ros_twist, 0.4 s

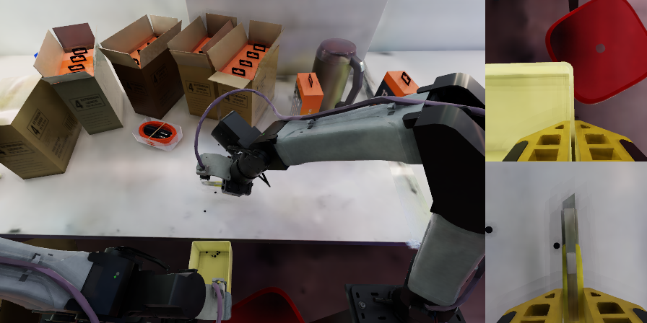R 261 53 45, 23 41 -88, 97 -10 21, 13. L 1 92 -15, 4 -45 -89, -100 0 -5, 2. Camera -63 1 546, 62 3 -78, 2 -100 -2

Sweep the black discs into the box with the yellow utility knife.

right_twist: {linear: {x: 0.046, y: 0.029, z: -0.001}, angular: {x: 0.00, y: 0.00, z: -0.03}}
right_gripper: {position: 0.000}
left_twist: {linear: {x: 0.000, y: 0.000, z: -0.001}, angular: {x: 0.00, y: 0.00, z: -0.01}}
left_gripper: {position: 0.000}
